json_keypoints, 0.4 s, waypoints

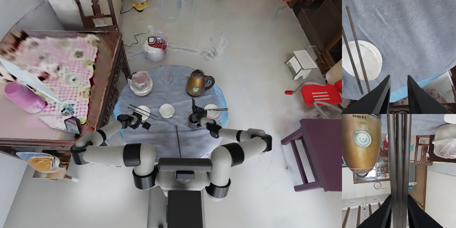R 493 -111 207, 89 33 -31, -35 94 -1, 19. L 388 274 165, 20 -6 -98, -88 42 -21, 20. Camera -140 48 1279, 48 0 -88, 1 -100 0
{"right": {"points": [385.3, -150.5, 244.1, 499.3, -129.6, 207.4, 485.9, -93.2, 207.0]}, "left": {"points": [363.9, 280.8, 282.4, 370.6, 282.4, 160.9, 406.0, 265.4, 169.2]}}

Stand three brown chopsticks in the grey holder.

{"right": {"points": [389.0, -147.1, 238.4, 507.8, -139.2, 203.2, 486.7, -79.2, 203.0]}, "left": {"points": [363.8, 280.2, 282.0, 370.4, 282.0, 160.5, 405.9, 265.3, 168.9]}}
